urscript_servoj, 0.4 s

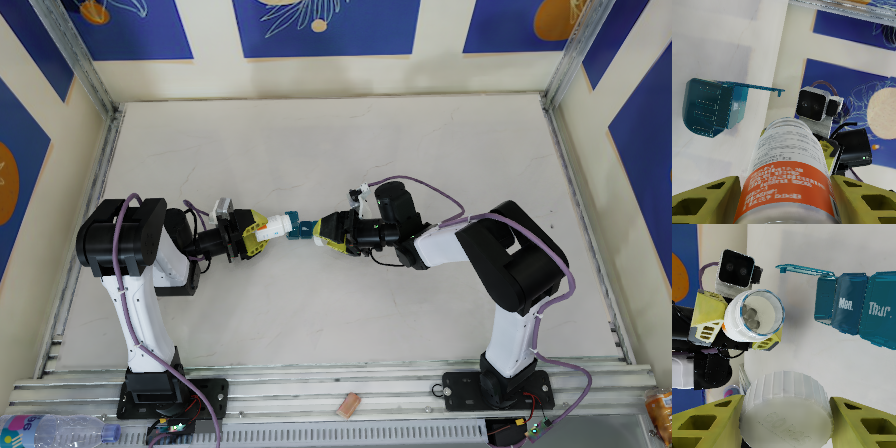R joints 33 106 43 33 -42 61, 303 21 83, 18 91 -37, 7 -39 -92, 40. L joints 0 119 27 82 71 -91, 327 142 79, 32 -94 -8, 21 -1 98, 43. Camera -178 -11 956, 50 0 -86, -2 -100 -2
servoj([0.5706, 1.8427, 0.7498, 0.5681, -0.7417, 1.0594]) # right
rq_move(144) # right
servoj([-0.0009, 2.0816, 0.4714, 1.4311, 1.2307, -1.5863]) # left
rq_move(138) # left

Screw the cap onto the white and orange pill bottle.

servoj([0.5711, 1.8426, 0.7522, 0.5774, -0.7384, 1.0524]) # right
rq_move(255) # right
servoj([-0.0017, 1.9328, 0.5034, 1.0240, 1.2060, -0.9561]) # left
rq_move(255) # left
